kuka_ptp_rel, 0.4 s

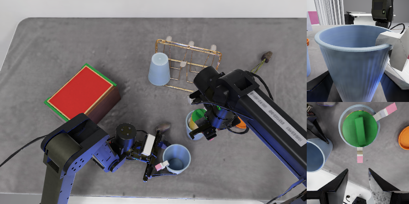R joints 33 93 89 -85 1 3, 248 -155 179, -3 -1 -100, 49 -87 0, 32. L joints -39 123 34 69 64 19, 186 -51 47, -25 -96 -14, -97 25 1, 69. Camera 1 -6 864, 44 3 -90, 2 -100 -3

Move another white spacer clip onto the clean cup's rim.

R: PTP_REL {A1 -0.80, A2 -0.64, A3 -3.22, A4 2.66, A5 -0.04, A6 -2.71}
R: GRIP(32.2)
L: GRIP(27.8)
